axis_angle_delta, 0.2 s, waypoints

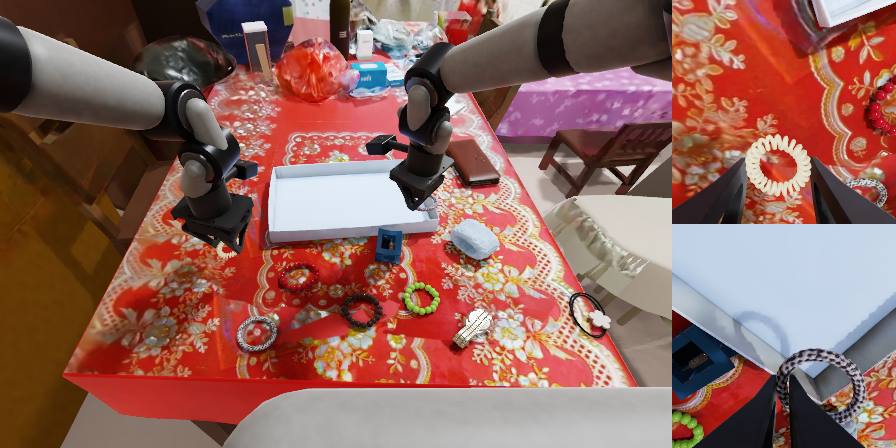R 525 -84 70, 5 0 -100, 72 -69 4, 8. L 424 241 75, 4 0 -100, -30 -95 -1, 39. Base. Camera 64 60 493, 70 0 -72, 0 -100 -1

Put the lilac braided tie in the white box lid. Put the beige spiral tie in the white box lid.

right position: 2.1 0.6 -0.9; rotation: 0.00 -0.17 0.98 2.4; gripper: 0.4
left position: 3.7 -3.3 0.3; gripper: 3.4
base: 0.0 0.0 0.0
